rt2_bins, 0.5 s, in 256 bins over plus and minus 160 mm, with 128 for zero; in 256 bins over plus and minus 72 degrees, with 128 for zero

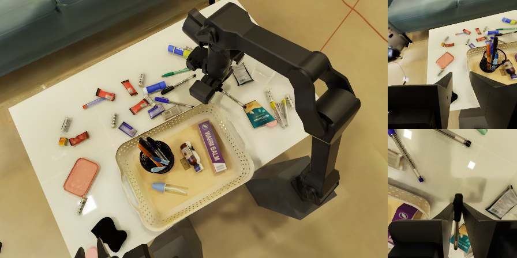R 394 -146 71, -6 -1 -100, 40 -92 -2, 10. L 170 261 267, 71 5 -70, -8 -99 -14, 26. Camera 178 60 651, 22 -13 -97, -50 -86 0

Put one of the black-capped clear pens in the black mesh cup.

0 104 194 213 155 97 131 255 128 128 128 128 128 128 177
